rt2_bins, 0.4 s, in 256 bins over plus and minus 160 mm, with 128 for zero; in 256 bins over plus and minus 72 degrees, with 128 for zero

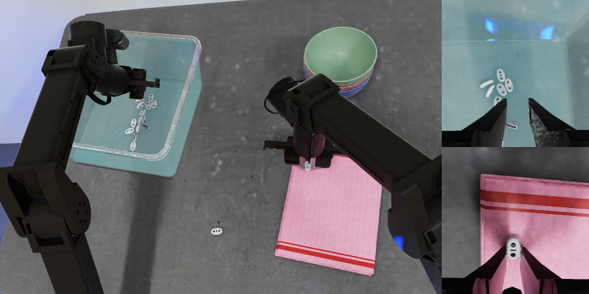R 395 -35 20, -1 0 -100, -12 -99 0, 13. L 539 324 117, 46 -14 -88, -19 -98 6, 19. Camera 2 -7 844, 47 17 -87, 7 -99 -15

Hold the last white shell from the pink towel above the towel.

0 128 129 134 128 127 131 255 76 71 175 110 124 121 200
